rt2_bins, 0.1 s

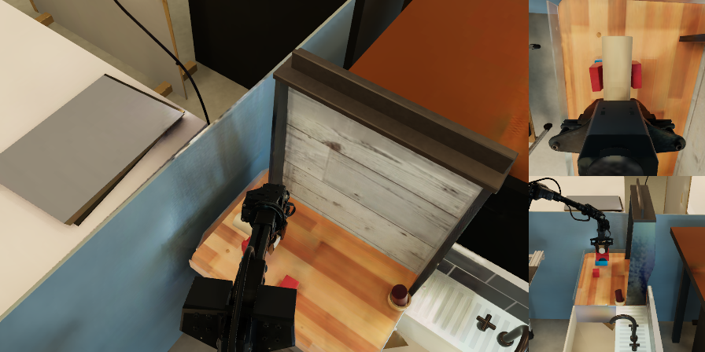R 328 182 101, 1 1 -100, 100 5 1, 29. Camera 35 -24 843, 44 34 -83, 60 -80 0

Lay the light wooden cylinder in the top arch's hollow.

0 128 129 126 128 128 128 255
